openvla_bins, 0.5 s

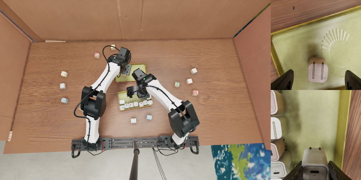R 37 23 892, -12 26 96, -18 -95 24, 30. L -77 -137 943, 6 1 100, 97 22 -6, 58. Camera 932, 0 -29 -96

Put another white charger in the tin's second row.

143 135 135 127 129 128 51 128 133 150 128 127 128 155
